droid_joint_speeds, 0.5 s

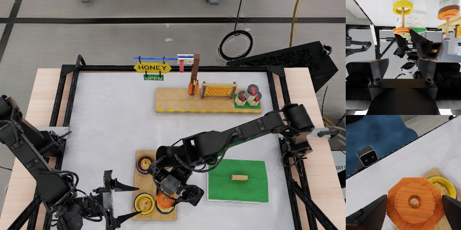R joints 14 115 91 -29 -27 -32, -198 21 142, -57 41 -71, 58 81 0, 56. L joints -51 89 53 6 -57 -26, -215 106 208, 16 -95 -27, 99 16 1, 59. Camera -314 8 1000, 43 -1 -90, 0 -100 1

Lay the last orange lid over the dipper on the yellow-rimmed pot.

[0.00, 0.03, -0.09, 0.11, 0.00, 0.00, 0.43, 0.00, 0.00, 0.00, 0.00, 0.00, 0.00, 0.25]
